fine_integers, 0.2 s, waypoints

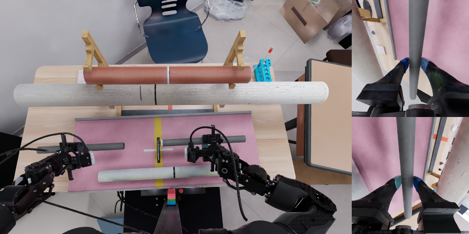R 258 -131 134, 49 15 -86, 86 2 50, 27. L 244 333 130, 49 -13 -86, -87 -2 -49, 27. Camera 145 -3 833, 29 -3 -96, -3 -100 2
25843,-13055,13388,19165,20359,6782,2727,24362,33294,12968,-19656,19942,-6489,2721

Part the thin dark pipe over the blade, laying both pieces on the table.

28669,-14078,12982,19098,20158,6935,0,27595,31680,12832,-19490,19776,-6613,0
